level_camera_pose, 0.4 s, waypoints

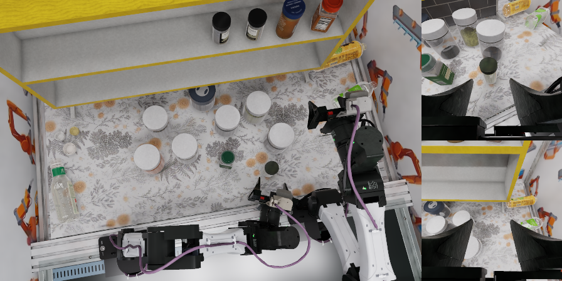R 306 838 296, -16 20 96, 99 1 17, 76. L 192 1036 100, 20 18 96, 98 3 -21, 77. Camera 1130, 0 98 22, 100 0 0
R577710324484520596599501517076 L548759275520518596598503479077

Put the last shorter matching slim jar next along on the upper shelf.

R577710324484521596599501517076 L549762284519506598598500481076
